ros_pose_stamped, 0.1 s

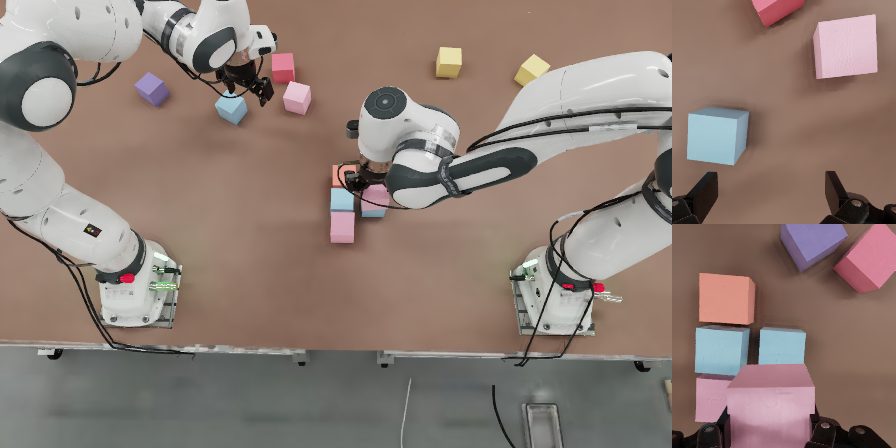R 149 -72 159, -1 -1 -100, 9 -100 1, 55. L 427 258 136, 0 4 -100, -40 -92 -4, 86. Camera -311 4 1156, 35 1 -94, 2 -100 -1
right_pose: {position: {x: 0.1494, y: -0.0722, z: 0.1594}, orientation: {x: 0.999, y: 0.047, z: -0.006, w: 0.005}}
right_gripper: {position: 0.0551}
left_pose: {position: {x: 0.4271, y: 0.2582, z: 0.1358}, orientation: {x: -0.979, y: 0.202, z: 0.002, w: 0.020}}
left_gripper: {position: 0.0858}

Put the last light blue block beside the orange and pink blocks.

right_pose: {position: {x: 0.1050, y: -0.0792, z: 0.1555}, orientation: {x: 1.000, y: 0.008, z: -0.001, w: 0.000}}
right_gripper: {position: 0.0404}
left_pose: {position: {x: 0.4590, y: 0.3167, z: 0.1361}, orientation: {x: -0.967, y: 0.256, z: 0.001, w: -0.001}}
left_gripper: {position: 0.0856}
